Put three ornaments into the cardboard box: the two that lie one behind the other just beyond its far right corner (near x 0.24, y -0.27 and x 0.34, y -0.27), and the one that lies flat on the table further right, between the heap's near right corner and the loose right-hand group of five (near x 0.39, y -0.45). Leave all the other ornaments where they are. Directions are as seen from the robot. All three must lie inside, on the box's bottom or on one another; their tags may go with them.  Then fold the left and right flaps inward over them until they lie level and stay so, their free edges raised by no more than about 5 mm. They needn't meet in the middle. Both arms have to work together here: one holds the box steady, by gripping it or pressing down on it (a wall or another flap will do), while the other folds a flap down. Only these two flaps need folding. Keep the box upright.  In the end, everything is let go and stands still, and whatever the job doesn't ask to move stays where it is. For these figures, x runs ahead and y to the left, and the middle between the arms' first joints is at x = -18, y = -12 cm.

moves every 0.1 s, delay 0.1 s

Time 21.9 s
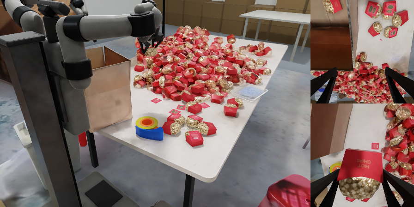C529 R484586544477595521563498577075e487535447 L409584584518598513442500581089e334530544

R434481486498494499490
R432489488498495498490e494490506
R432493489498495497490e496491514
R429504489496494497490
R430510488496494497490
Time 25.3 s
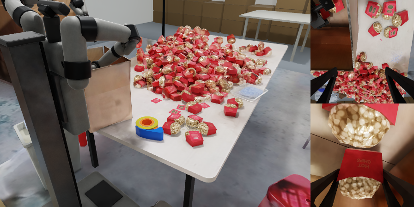C529 R432668531511599494550499587075e471560506 L409584584518598513442500581089e334530544

hold
hold
R500500499500500500516
R500500499500500500516
R500500499500500500515
hold
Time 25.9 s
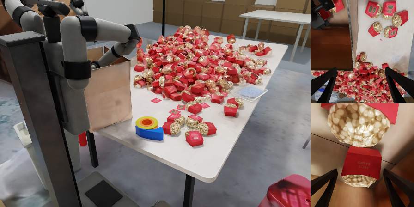C529 R432668531511599494550499587089e471559505 L409584584518598513442500581089e334530544

hold
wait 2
R499485500
R498470499
R496448501501500502500
R499437501502501503500
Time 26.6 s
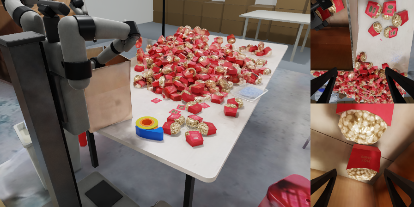C529 R430657531509599495549500587089e472552501 L409584584518598513442500581089e334530544

R500431502504501506500
R501431503505501508500
R503430505507501509500
R505429507508501509500
R507430504507501508500
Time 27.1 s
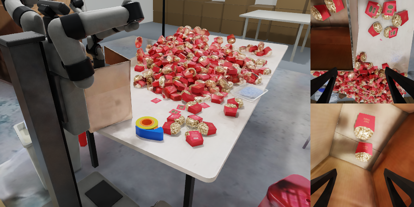C529 R427622532491600503549501587089e477532481 L409584584518598513442500581089e334530544

R509430504506502506500
R514432503505502505500
R519433503504502505500
R539446501504504504500
R555457500504505504500
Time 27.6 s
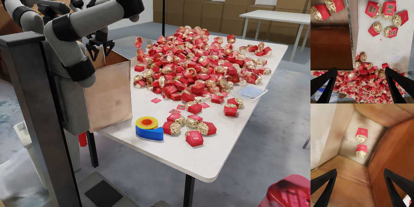C529 R434589534480597511550500586089e478524457 L409584584518598513442500581089e334530544

R567475497503506504500
R571485498503506503500
R575495498502507502500
R574502496501507502500
R573507495501507502500
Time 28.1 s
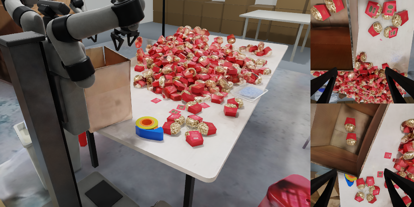C529 R470582533477596518558498582089e480528438 L409584584518598513442500581089e334530544

R572510495501507502500
R571515495500507501500
R571520496500507501500
R568526497500507500500
R567529498499507499500
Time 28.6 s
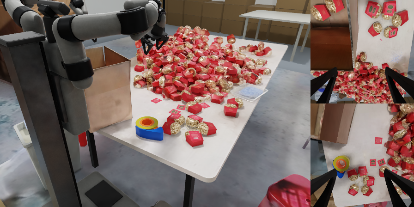C529 R505590532478595523567497574089e485535438 L409584584518598513442500581089e334530544

R563534501499506498500
R559538504499506498500
R553545505499506497500e521529519
R552548507499507496500e520532521
R547555507499506496500
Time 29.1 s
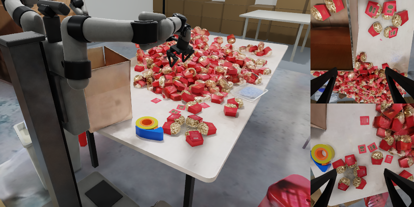C529 R532606534486596524574494567089e492545445 L409584584518598513442500581089e334530544

R545560507498506496500
R540560510498506496500
R537559512499505496500
R528559512499504497500
R522559511498503497500
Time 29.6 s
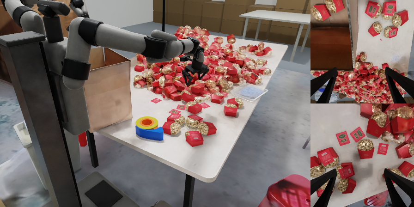C529 R553634537495597523581490558089e498560459 L409584584518598513442500581089e334530544

R512550511499502498500
R506543511
R503530508
R501522505
R500511503
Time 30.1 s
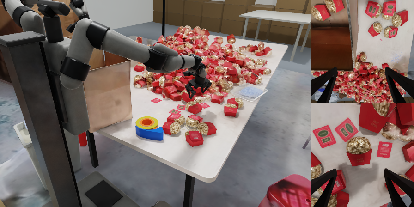C529 R557652541497597522581490557089e498572468 L409584584518598513442500581089e334530544

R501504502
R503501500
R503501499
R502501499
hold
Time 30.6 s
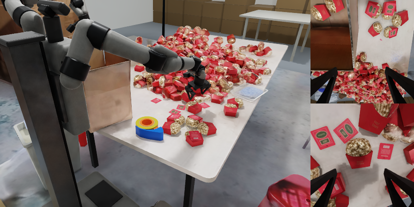C529 R557653542497597522581490557089e498574470 L409584584518598513442500581089e334530544

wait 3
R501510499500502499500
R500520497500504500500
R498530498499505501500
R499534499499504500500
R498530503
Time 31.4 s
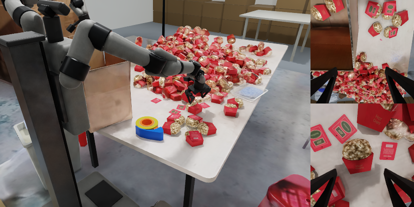C529 R558662541499597523584489553089e497577472 L409584584518598513442500581089e334530544

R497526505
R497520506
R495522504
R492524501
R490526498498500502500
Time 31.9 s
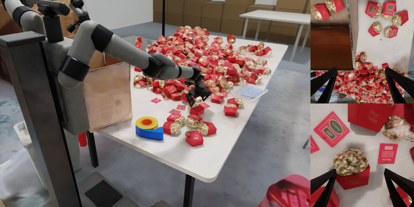C529 R559665545500597525584486553090e496581477 L409584584518598513442500581089e334530544

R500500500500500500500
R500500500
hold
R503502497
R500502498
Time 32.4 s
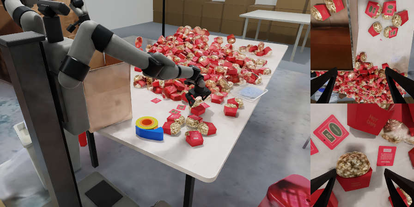C529 R559665545501597526584485553090e496582477 L409584584518598513442500581089e334530544

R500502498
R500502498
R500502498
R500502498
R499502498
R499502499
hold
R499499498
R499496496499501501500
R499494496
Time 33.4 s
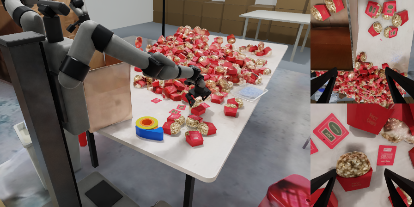C529 R559666545500597525583486553090e496581477 L409584584518598513442500581089e334530544

R501493497
R502492496500502500500
R501493495499503501500
R501494493
R501493492499502501500
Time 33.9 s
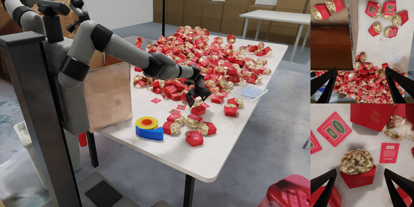C529 R559665542500597524585487551090e497580475 L409584584518598513442500581089e334530544

R501496492499502501500
R501498492499503501500
R500500493499503501500
R499500495
R500502497
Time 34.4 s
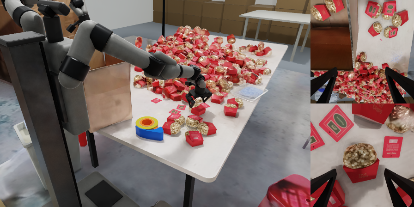C529 R559665539500597522586489549090e497580473 L409584584518598513442500581089e334530544

R500504500
R500506502
R500508501
R498505503
R499505504
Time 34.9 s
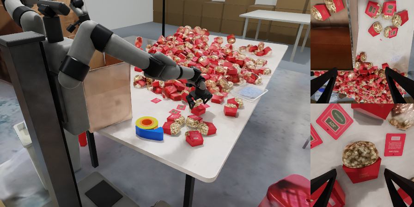C529 R559667539500598522587490548090e497581474 L409584584518598513442500581089e334530544

R500505504
R499507503
R498508503
R499504503
R499504503
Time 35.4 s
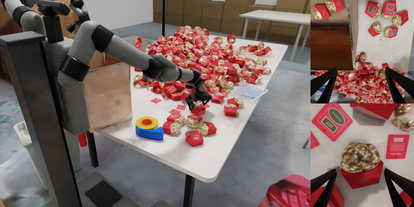C529 R559670539500598522587489548090e496583476 L409584584518598513442500581089e334530544

R500505504
R500508503
R498506503
R498505503
R499504503
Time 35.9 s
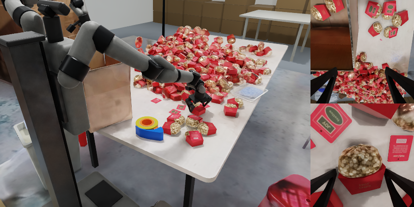C529 R560673540500597522587489548090e495584478 L409584584518598513442500581089e334530544

R499503502
R498502502
R499500502
hold
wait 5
R500499501500500501460
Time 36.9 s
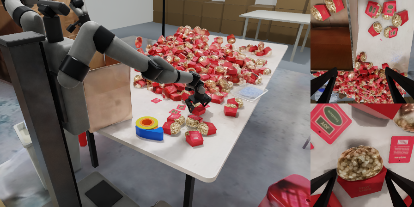C529 R559674540500597522587489548090e495585479 L409584584518598513442500581089e334530544

R500499501500500501460
R499500500499500500460
R499501498499500501460
R500501498499500501460
R499501498499500501460
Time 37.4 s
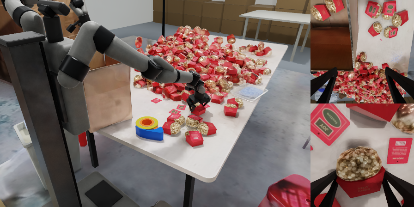C529 R560673541500597523587489548075e495584478 L409584584518598513442500581089e334530544

R497487497
R497471496
R499447493500499501490
R503428490501499500490
R499423488501497501490
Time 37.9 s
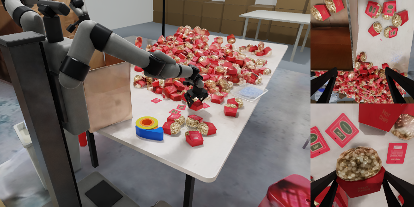C529 R555658541496597523585491551075e497575471 L409584584518598513442500581089e334530544

R493426487501496502490
R487429487500495503490
R485429488500495504490
R483428490501494504490e495469474
R481430490501493504490e494472475
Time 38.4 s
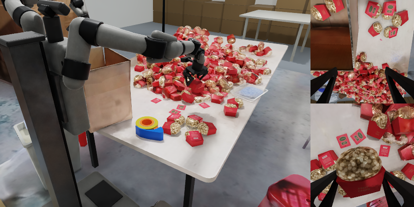C529 R548623537488596524579495561075e497556457 L409584584518598513442500581089e334530544

R474435491500493504490
R467437491500493504490
R456442494500493503490
R451450492500493503490
R444460491499493503490
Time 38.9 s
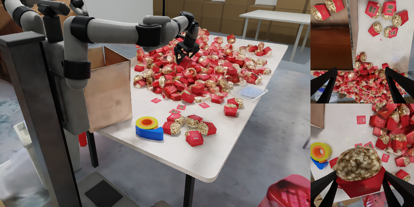C529 R529595536479595523570498572075e492543446 L409584584518598513442500581089e334530544

R441465492499494502490
R436472493499495501490
R434477494499495500490
R434483495499496499490
R434486496499496499490
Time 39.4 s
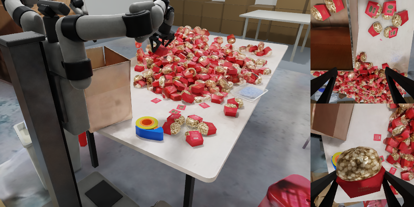C529 R496582534475595518562501579075e484533438 L409584584518598513442500581089e334530544

R433491496499497499490
R433494497500497498490
R431498497499496498490
R430499498499496498490
R429503499499496498490
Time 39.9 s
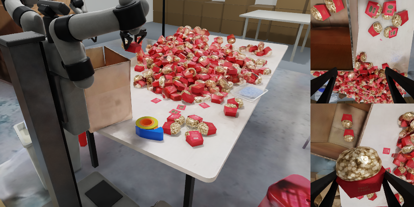C529 R459581533477596516557500582075e480527442 L409584584518598513442500581089e334530544

R430506500499496498490
R431514500499496497490
R432521500498496497490
R444537501497497497490
R457550503497498496490e491499553
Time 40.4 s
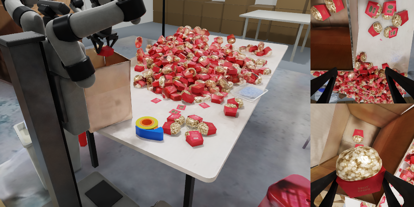C529 R429589534479597516553497585075e479525458 L409584584518598513442500581089e334530544

R474562503496500496490e493507548
R483563507499500497490
R489566506
R491570502497499500490
R493568502498497501490
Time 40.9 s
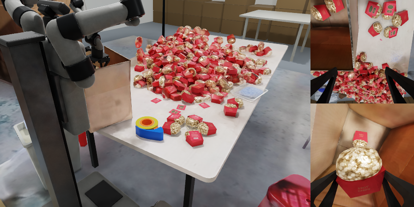C529 R422622536484598512554498584075e478533480 L409584584518598513442500581089e334530544

R496568503499496501490
R498564500498497501490
R498560500498497500490
R496548500
R497541500499498500490
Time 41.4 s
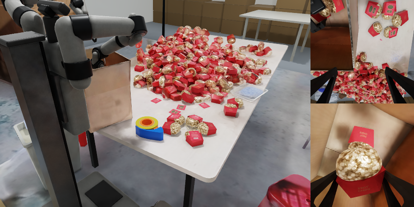C529 R422653537484598509550500586075e479550494 L409584584518598513442500581089e334530544

R497528500
R499520499e501520506
R499509500
R501504500
R503502499
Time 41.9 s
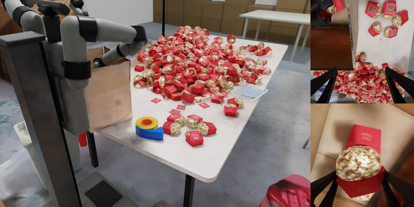C529 R420661537482598509549501587075e479559498 L409584584518598513442500581089e334530544

R503501500
R503501500
R503501500
R503501500
R503501500
R503501500
R502501500
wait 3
R500500499499499499516
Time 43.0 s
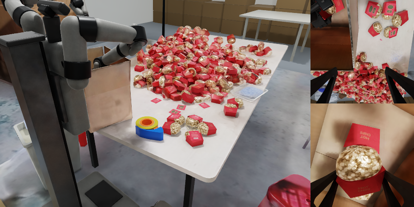C529 R421661538483598509549500587075e479559498 L409584584518598513442500581089e334530544

R500500499499499499516
R500500500500500500514
hold
hold
hold
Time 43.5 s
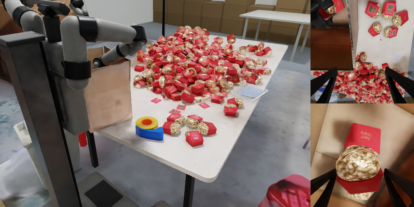C529 R421661538484598508549500587089e479558498 L409584584518598513442500581089e334530544

hold
R500486500 L504513492498500503474
R500472499 L508527485496500506474
R500451499 L510536485496501505484
R503441497500500501500 L510535490498502503500
R505435497501500502500 L504529496
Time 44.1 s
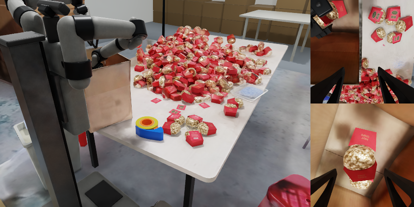C529 R420645538482598510548500588089e480549492 L412596580513599509442500582061e336531546

R508435495501501502500e507462460 L501523498
R509434494501502503500e506466456 L502511499
R509435493501502504500 L500504500
R512435492 L500501500500499500460
R512435492501501501500 L500500500500499500460
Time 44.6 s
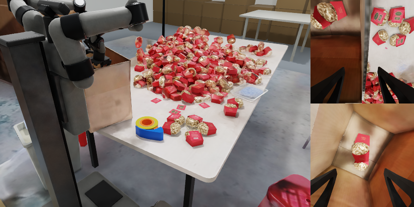C529 R423612537477597512548500588089e480531472 L412602579511599508443500582049e337532548

R514436489501502500500 L500501501500500500460
R516438487500503499500 L501500500500500500471
R526446478499508498500 L500500500500500500487
R535455469499511497500 L500499500500500500495
R544473458498515497500 L501499501500500500495
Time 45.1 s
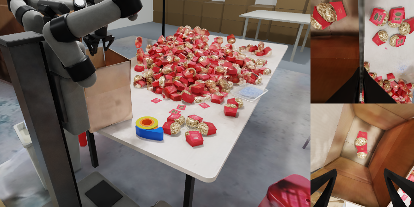C529 R433584528479597513555501583089e474522447 L412602579511599508443500582005e337532548

R547483456499517496500e474502428 L501500501501500500495
R546502453497519497500e471508434
R544512455498518497500
R531528466499513498500
R521539476499511499500
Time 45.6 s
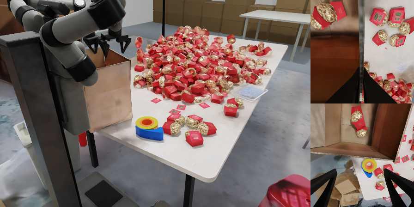C529 R456585508488598515577499564089e466524421 L412602579511599508443500582005e337532548

R509541487499506500500
R503536494e500503502
R500524500e498498505
R500514503
R500504505
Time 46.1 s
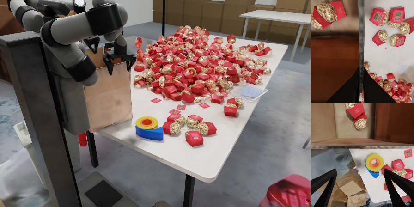C529 R459601504490598514580499560089e465528418 L412602579511599508443500582005e337532548

R496503500
R497501501
R497501501
R497500501
R497500500
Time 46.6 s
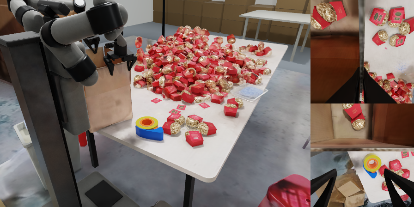C529 R458602504490598514580499560089e466527420 L412602579511599508442500582005e337532548

R497500501
R497500501
R498500501
R498500500
hold
R498500501
R498500501
R498500501
R498500500
hold
R498500501
R498500501
hold
R498500500
R498500501
R498500501
hold
R498500500
hold
R495500505
R492500508
R488500514
R485500517501500501500e501487522
R480503518503500503500e498488519
R476503520507500504500
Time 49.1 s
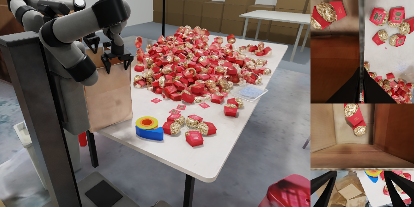C529 R452603511487598516581501559089e468524427 L412602579511599508442500582005e337532548

R474509521508499506500
R474515520507499507500
R474523516507500507500
R475526514507500507500e508500522
R478529508506499507500e507502518
